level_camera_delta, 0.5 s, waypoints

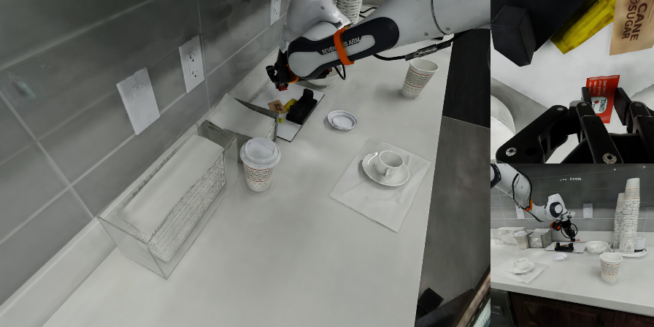R 129 518 837, -8 93 37, -98 1 -21, 28. Camera 576, 0 74 67, 100 -1 0

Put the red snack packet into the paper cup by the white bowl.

R644434511473453466473
